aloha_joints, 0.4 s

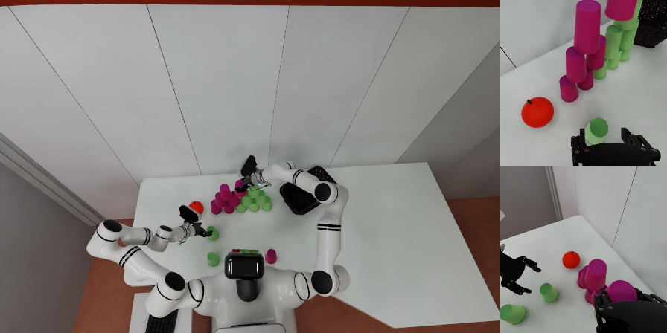R joints 102 69 -5 64 159 -33 138, 481 16 293, 29 52 -80, 88 -48 0, 46. L joints -58 -49 1 -116 -14 18 96, 336 200 152, 39 -33 -86, -64 -77 0, 61. Camera -153 -14 1431, 54 -2 -84, -6 -100 -2
[-1.017, -0.855, 0.020, -2.017, -0.246, 0.307, 1.683, 0.99, 1.776, 1.204, -0.079, 1.124, 2.782, -0.581, 2.409, 0.74]

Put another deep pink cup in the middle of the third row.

[-0.971, -0.916, 0.007, -1.982, -0.214, 0.336, 1.690, 0.99, 1.717, 1.298, -0.022, 0.999, 2.713, -0.609, 2.429, 0.56]
